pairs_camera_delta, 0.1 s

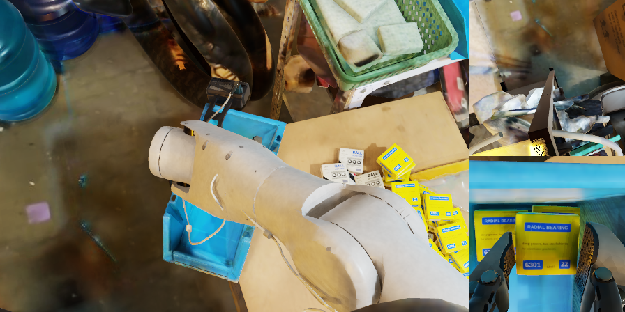R 16 -15 1028, 33 -8 94, 93 19 -31, 50. L -375 21 572, -1 -23 97, 100 4 2, 121. Camera 1016, 0 -35 -94

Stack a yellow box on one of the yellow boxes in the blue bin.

R: position x=+0 y=+4 z=+13 rotation rx=+0.0 ry=+0.0 rz=-0.1 grip=-42
